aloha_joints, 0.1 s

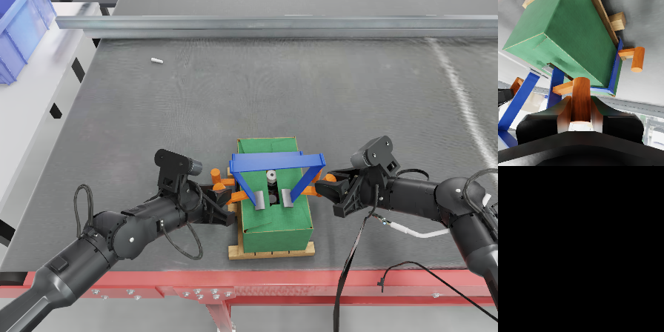R joints -10 68 -52 60 55 -67, 311 -193 217, 57 63 -53, -61 76 24, 22. L joints -37 80 -61 -25 22 10, 312 17 212, 55 -63 -55, 59 76 -28, 22. Camera 0 -9 746, 57 -5 -82, -10 -99 -1
[-0.637, 1.403, -1.072, -0.432, 0.376, 0.178, 0.27, -0.173, 1.180, -0.901, 1.048, 0.960, -1.174, 0.27]

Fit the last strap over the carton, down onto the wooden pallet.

[-0.643, 1.403, -1.112, -0.315, 0.435, 0.102, 0.00, -0.155, 1.172, -0.933, 0.964, 0.942, -1.124, 0.00]
